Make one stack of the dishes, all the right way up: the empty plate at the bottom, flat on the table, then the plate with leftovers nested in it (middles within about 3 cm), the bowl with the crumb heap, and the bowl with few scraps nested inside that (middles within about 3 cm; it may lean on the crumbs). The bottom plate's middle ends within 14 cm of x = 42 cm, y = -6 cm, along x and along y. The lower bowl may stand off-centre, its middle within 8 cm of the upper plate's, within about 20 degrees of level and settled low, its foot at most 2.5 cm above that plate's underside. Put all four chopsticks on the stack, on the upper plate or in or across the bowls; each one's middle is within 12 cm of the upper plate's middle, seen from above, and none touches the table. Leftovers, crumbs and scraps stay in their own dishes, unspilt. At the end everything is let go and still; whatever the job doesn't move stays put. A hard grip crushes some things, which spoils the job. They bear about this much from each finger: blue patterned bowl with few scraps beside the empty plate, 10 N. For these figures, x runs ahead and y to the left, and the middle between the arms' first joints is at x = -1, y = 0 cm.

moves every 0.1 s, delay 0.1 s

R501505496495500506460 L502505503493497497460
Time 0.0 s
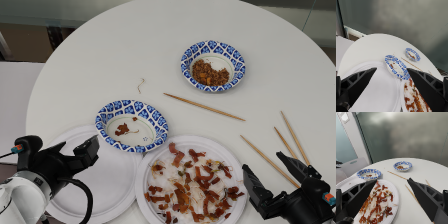C557 R547664327459524588591516538073e532654202 L454664340524552582592460499072e385628227

R501511492489499512460 L505509506486494494460
R503512491488499513462 L507507509486494493466
R504511491488499513482 L507507509486494493485
R503512491488499513493e515502500 L506508509485493493494
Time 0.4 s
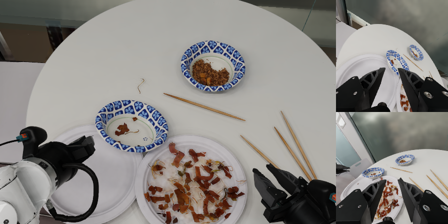C557 R547669324453530583586536535024e534655203 L455669342522565573588454514027e390635232

R503512492488499513500 L507508510485493492500
R503513491487499513500 L507508510485494492500
R503512491488500513500 L506508509485494493500
R503512491488500513500 L506508509485494493500
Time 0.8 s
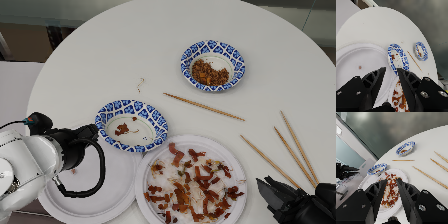C557 R548674320446536576576558527020e540656203 L458673344524578558580450534024e398642243

R503512491488499513500 L507509509485493493500
R503511492488499513500 L506509509485493493500
R503512491488499513500 L507509509485493493500e503491529
R499521485483498514500e577470474 L506509509485493493500e499486530
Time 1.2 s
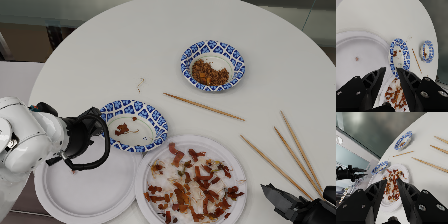C557 R549677318439536571564574518020e550654202 L461677347529586542570451553024e404644254

R498525484480498515500e569470484 L503510509485494494500
R496526485479498513500e560472495 L502506506491496497500
R496527487480498510500e549477504 L501502503e492488508
R493524491483497505500 Le485484505
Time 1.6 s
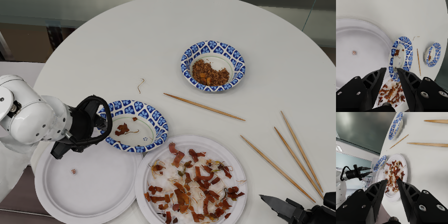C557 R549684313431540560549587498020e574645197 L463680350533590529562456565024e405641262

R492521495485497501500 L497501500
R492515499489498500500e521492512
R494512499491498499500e519492510
R495510498493498499500 Le488486504
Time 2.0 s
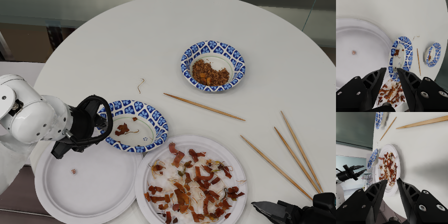C557 R546692311428549549547586482020e585640201 L463680350532590529562456565024e401637263

R496507500495499499500 Le486483505
R496506500495499499500e518488509 L498500501
R496505500496499499500e524483510 L501500500
R497508497495499498500
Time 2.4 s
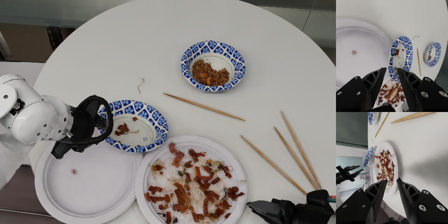C557 R544695312429554545548584476020e590638205 L463680350532590529562457565024e399634264

R496508497495499499500 Le489486504
R498504500497499500500e517487511 Le489484504
R499502501e516486509 L498500500
R500503498
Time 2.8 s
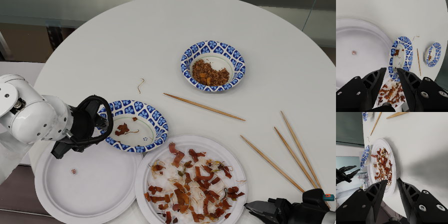C557 R544697312429557541550582472020e596634208 L463680350532590529563457565024e397631265

R499501498
hold
hold
hold
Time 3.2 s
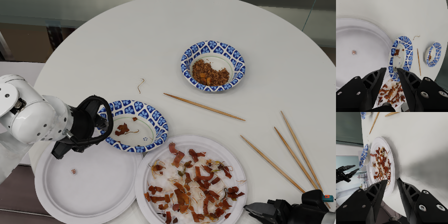C557 R543698311429557541550582472020e597633209 L463680350532590529562457565024e396631265

hold
hold
hold
R495505503 L502507502
R490509506 L505513504
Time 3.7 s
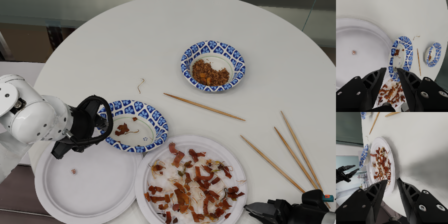C557 R543698311429557541550582472020e597633210 L463680350532590530562456565024e396631265

R488510507e508498514 L507517504
R489510506e511494515 L507517503
R492509503 L506516503e504500505
R493507502 L505515502e503499505
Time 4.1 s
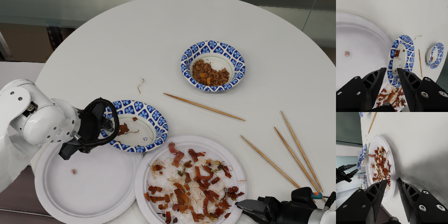C557 R539701314429557541550582472020e599633214 L465686352532590530562456565024e399632266

R496503503 L503511503
R498501501e508492506 L503509502
R500500500500500500480e509491506 L503504501499501500484
R500501498500499499480 L501502500499501500484
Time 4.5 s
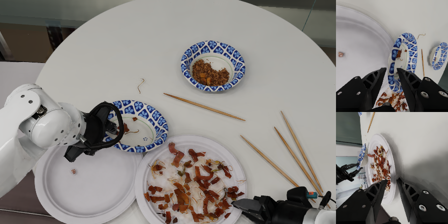C557 R538702315429557541549582472015e600632216 L466690353532590529562457565020e400632268

R499501499500500500490 L501500501500500500492
R499501499500500500490
R500501499500500500490
hold
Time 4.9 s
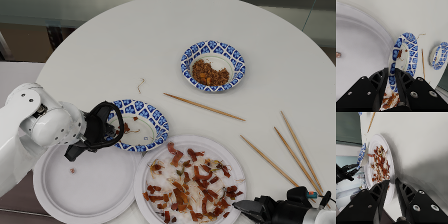C557 R538702315429557541550582472010e601631216 L466690353532590529562457565008e400632268

R506501498 L496490500503500498500
R512500497 L491478501506500495500
R517500497 L485474502506500495500
R518500497e511485503 L484476501506500495500
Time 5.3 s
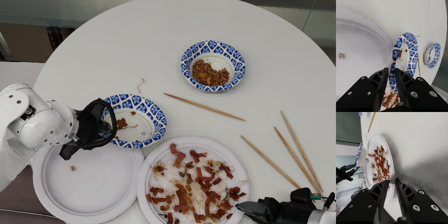C557 R540702314428556541549583472010e602630216 L464685353536587533560451563008e396631265

R513494498503500505490e509486503 L480482501505500496500
R508489499506500510490 L475487501504500497500
R504487499507500513491 L473491502503500497500
R502485501508501514492 L473494502503500498500
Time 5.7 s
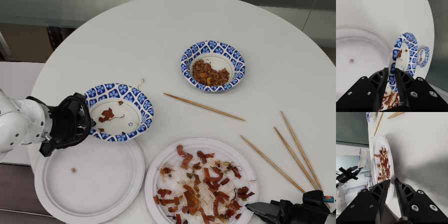C557 R544698313423546544540589478007e604627216 L456678354541582539558443559008e389626258

R500483502509501515494 L472495503503499498500
R499481502509500515495e500503507 L472495502502499498500
R501476502508500514500e504498507 L471496502502499498500
R503471501508500514500 L472496503502499498500
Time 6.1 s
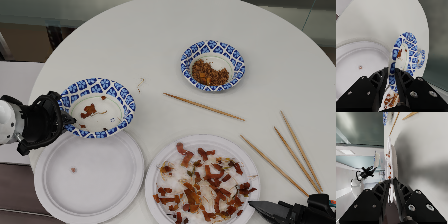C557 R543690313415522548519598489003e602629216 L445676355544579542556439556008e384622253

R502482501505501508500 L471496503502499498500
R501495501 L471495503502500498500
R500498501 L471495502502500498500
R500498502e505494506 L471495503503499498500
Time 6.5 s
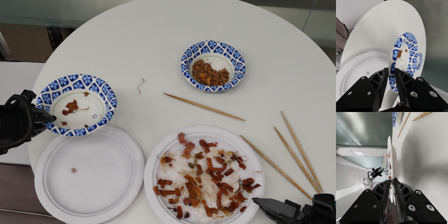C557 R544684313414511549510599494003e603628217 L434674356546577545554436554008e381617250

R500498502e506493507 L482498502
R500498501 L485498501
R500498501 L484496501501500499500
L481496502502499498500e499500495
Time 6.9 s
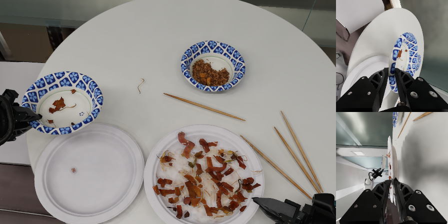C557 R544684313414511550510599495003e604627218 L426672356547575547553434553008e380615247

L489499501e500503496
L492499501
L492498501
Re504495505 L491497501501500499500
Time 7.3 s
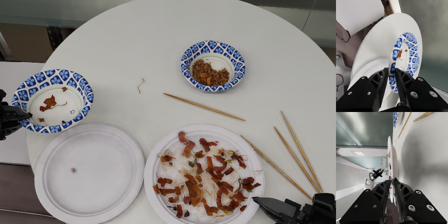C557 R544684313414511550509599495003e604627218 L422672356548574548552432552008e379615246

Re504495506 L492497501
L492498501
L492498501
L492497501501500499500
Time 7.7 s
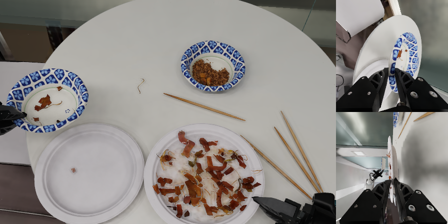C557 R544684313414511550509599495003e605626219 L419672357549573548551432552008e379614246

L494497502
L496499501
hold
hold
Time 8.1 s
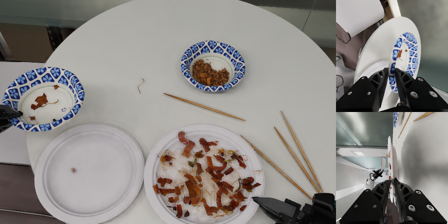C557 R544684313414511550509599495003e605626219 L417671357549572549551431551008e379614246

hold
R487501503
R474502505500499499498
R467501505
R468500506500499500498
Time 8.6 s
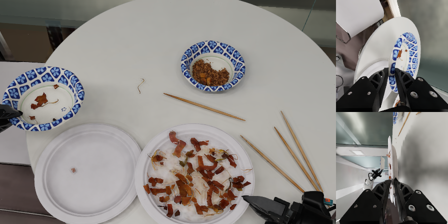C557 R537685315414512549511599495003e604628219 L417671357550572549551430551008e379614246

R468501506499499500498
R468501506499499500498
R468500506500499500498
R468500506500499500498
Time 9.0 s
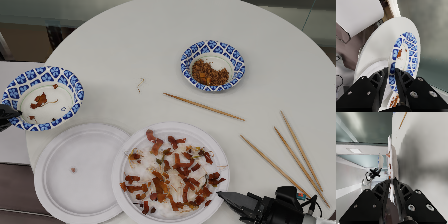C557 R524685317413513548511599494003e600634220 L417671357549572549551431551008e379614246

R468500505
R467501505500499500498
R467501505
R468500506e480519502
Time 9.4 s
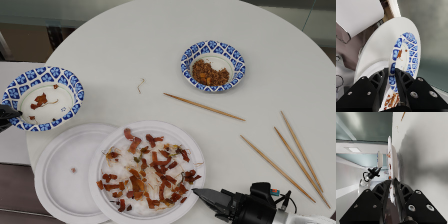C557 R511686319413514547512599494003e594640222 L417671357549572549551431551008e379614246

R468500506500499499498e479519502
R468500506
R468499506
R468500505
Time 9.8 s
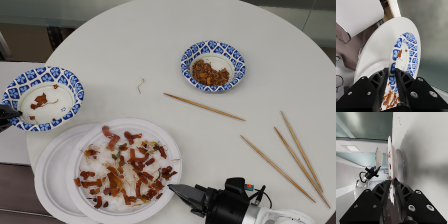C557 R498686322413515546513599494003e587648223 L417671357549572549551431551008e379614246

R468500505
R468500505
R469502505
R471503505499500499498
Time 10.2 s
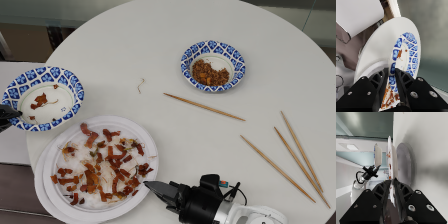C557 R485686324413514546513599494003e579653226 L417671357549572549551431551008e379614246

R480510504496500494498
R489515502494500490498e488506502
R496513502495500490498e491504501
R498511501495500491498
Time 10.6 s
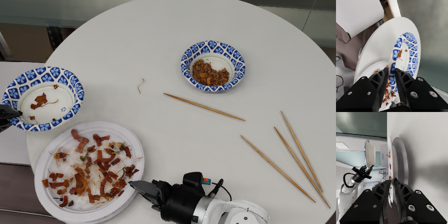C557 R478691325415526545523597488003e574656228 L417671357549572549551431551008e379614246

R501515499495500490498
R502516498495500490497
R501512498496500494514
R501507498498500497511
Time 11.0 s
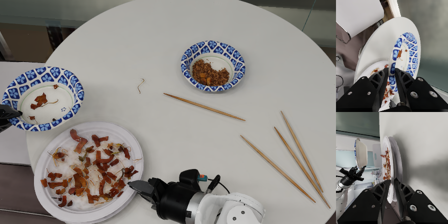C557 R478695325418538543534592482007e572657229 L417671357549572549551431551008e379614246

R500503499499500499507
hold
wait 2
R505500496
R511499493
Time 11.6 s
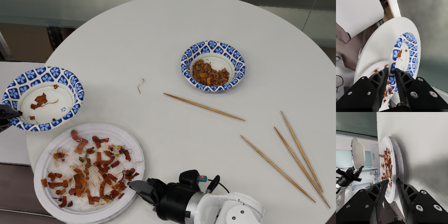C557 R478696325419540543535592481015e573656229 L417671357549572549551431551008e379614246

R515498492
R514497493
R515488492499500497508
R516480491497500494508
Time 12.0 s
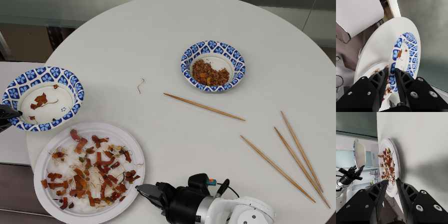C557 R483694322419541543536591481017e577654226 L417671357549572549551431551008e379614246

R516474492497500494505
R516473493497500494500
R509484496499500496500
R503494499e498500497
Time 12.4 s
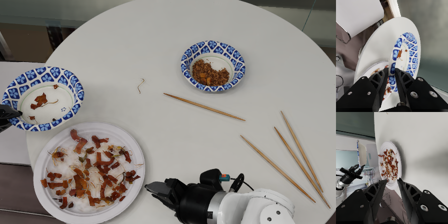C557 R489685319423550540544587477023e582651224 L417671357549572549551431551008e379614246

R501502499
hold
hold
hold
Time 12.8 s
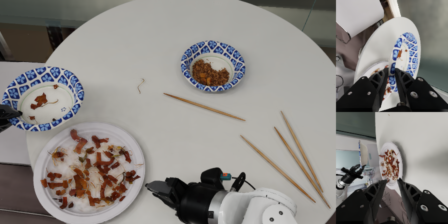C557 R490684319423550541544587477023e581651224 L417671357549572549551431551008e379614246

R504503505e500501502
R512508518500503498500e498503509
R522513538499508495500e496505518
R533518554499512494500e493506527
R542518567499514494500e492506534
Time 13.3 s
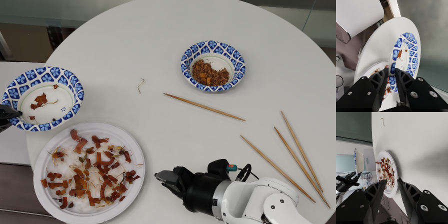C557 R496689329429554545547584473023e580652229 L417671357549572549551431551008e379614246

R550517574498516493500e490505540
R554511578497518494500e489502545
R555506576496518495500e489498547
R555501571496518497500e489494547
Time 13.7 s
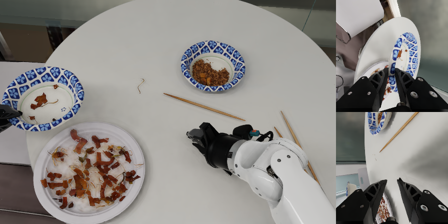C557 R517696359447562558546578458023e576654245 L417671357549572549551431551008e379614246

R551496565496518498500e489491545
R545494555496516499500e489488542
R536491546496513500500e491487537
R529492536496511501500e492487531
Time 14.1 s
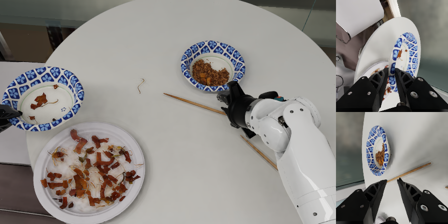C557 R536695384464567564537574443023e571650262 L417671357549572549551431551008e379614246

R519492526497508502500e494489523
R510495514498505501500e496493513
R504497505e498497505
hold
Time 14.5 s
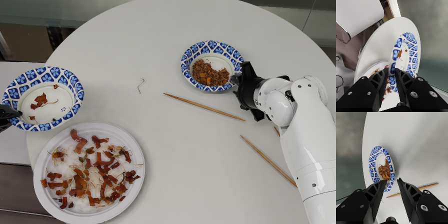C557 R543692393470569565530572437023e569646271 L417671357549572549551431551008e379614246

hold
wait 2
R497505505
R495510510
R494512511
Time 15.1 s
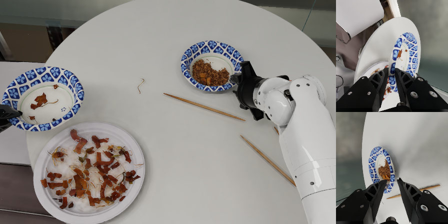C557 R543694395470569565529572437023e568646272 L417671357549572549551431551008e379614246

R495513511
R495512510
R495510508
R497507507
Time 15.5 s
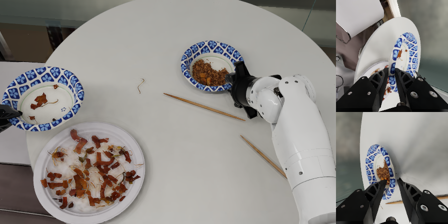C557 R541699399470569565529572437023e565644277 L417671357549572549551431551008e379614246

R497506506
R498503503500499500482
R499501501500499500482
R500499501500500500493
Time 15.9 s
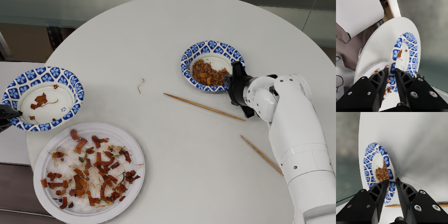C557 R540701401469570565530572437010e563642279 L417671357549572549551431551008e379614246

hold
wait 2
R499489499
R498479499
R494473495
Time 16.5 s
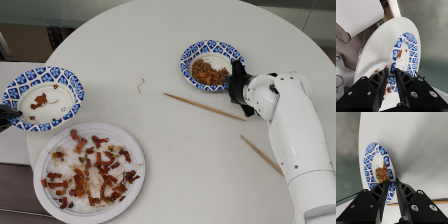C557 R539698401469570564530571437008e564643278 L417671357549572549551431551008e379614246

R488472488
R483472484
R482470484
R490482491
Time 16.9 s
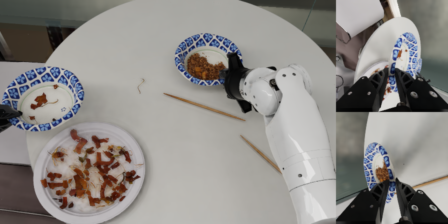C557 R534687395470570564530571436008e565645275 L417671357549572549551431551008e379614246

R497494498
R502501499
hold
hold
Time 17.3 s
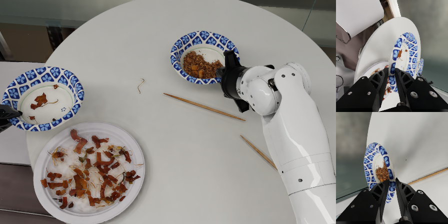C557 R532684394469570565530572437008e565647273 L417671357549572549551431551008e379614246

hold
hold
R490500490
R479501480
R472502476
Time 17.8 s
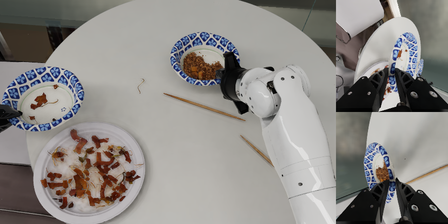C557 R531683391470570565529572437008e565648271 L417671357549572549551431551008e379614246

R472501476
R473500476501500500500
R473501476
R472501475
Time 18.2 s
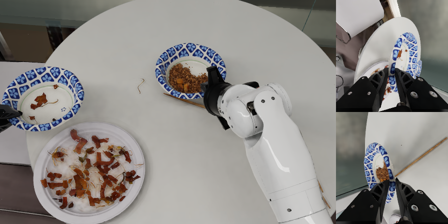C557 R521684382471569566529572437008e563653264 L417671357549572549551431551008e379614246

R472501476
R472501476500500500500
R472501475
R472500475
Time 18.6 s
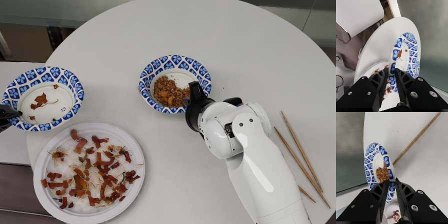C557 R510684372471569566529572437008e560656257 L417671357549572549551431551008e379614246

R473500476
R473501476500500501500
R472501475
R472501475
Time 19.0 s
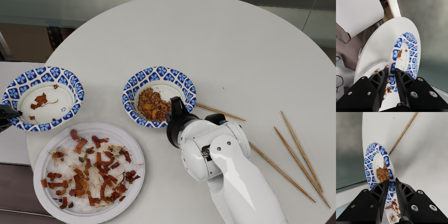C557 R500685362471569566528572437008e557659252 L417671357549572549551431551008e379614246

R472500476
R472501475500500500500
R472501475
R472501475
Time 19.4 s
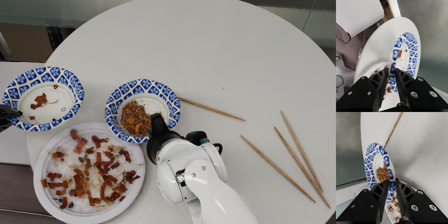C557 R490685352472569566528572436007e553661247 L417671357549572549551431551008e379614246

R473500475
R472500475500500500500
R472501475
R472501475
